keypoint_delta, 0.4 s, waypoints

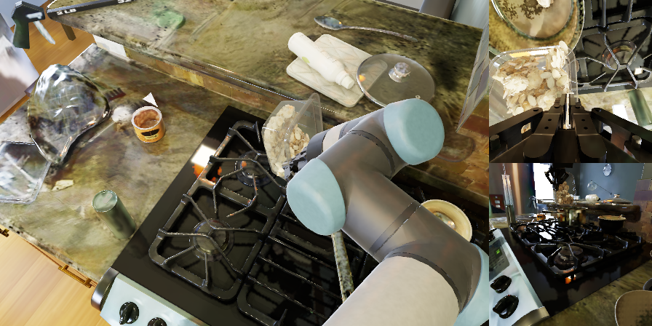R 87 574 370, -38 84 38, -65 4 -76, 3. Camera 830, 0 84 55, 100 0 0

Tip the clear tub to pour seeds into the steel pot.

R510507493487490504493490511
